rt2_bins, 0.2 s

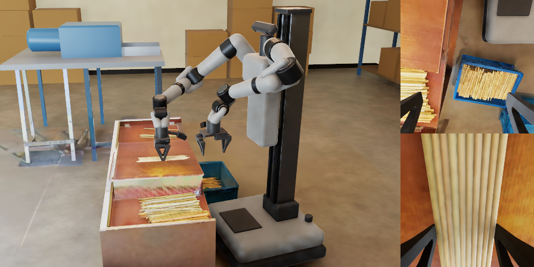R 475 -2 111, 2 14 -99, 22 96 14, 59. L 305 172 177, -1 -2 -100, -100 2 1, 89. Camera 933 1690 857, -33 -88 -34, -94 35 0

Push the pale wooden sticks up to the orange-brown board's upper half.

0 129 133 118 128 128 128 100 136 127 130 131 127 114 3
